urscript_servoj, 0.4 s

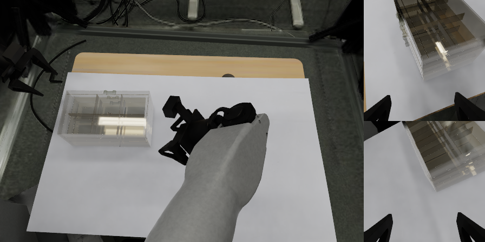R joints -65 -29 87 60 -29 6 92, 579 -70 124, -59 45 -67, 76 59 -28, 73. L joints 25 87 -77 -122 51 -4 2, 366 258 113, 50 -63 -59, -79 -62 -1, 72. Camera 508 -273 726, 19 35 -92, 86 -50 -2
servoj([-1.1369, -0.5056, 1.5143, 1.0389, -0.5106, 0.1007, 1.6016]) # right
rq_move(48) # right
servoj([0.4359, 1.5155, -1.3368, -2.1242, 0.8914, -0.0626, 0.0431]) # left
rq_move(52) # left

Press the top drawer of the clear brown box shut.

halt
